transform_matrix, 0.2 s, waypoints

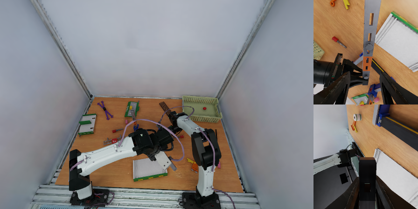R 284 -42 131, -37 82 -44, 8 -45 -89, 20. L 198 -73 211, 25 -25 -93, -62 70 -35, 44. Camera -51 -64 895, 63 2 -77, 3 -100 0
right matrix: 0.928 0.076 -0.366 0.284 0.360 -0.448 0.819 -0.042 -0.101 -0.891 -0.443 0.131; gripper: 0.020
left matrix: -0.747 -0.615 0.253 0.198 -0.665 0.704 -0.249 -0.073 -0.026 -0.354 -0.935 0.211; gripper: 0.044

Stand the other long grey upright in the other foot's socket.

right matrix: 0.923 0.052 -0.382 0.284 0.370 -0.398 0.839 -0.035 -0.108 -0.916 -0.387 0.148; gripper: 0.001
left matrix: -0.752 -0.609 0.253 0.198 -0.658 0.713 -0.242 -0.073 -0.033 -0.348 -0.937 0.208
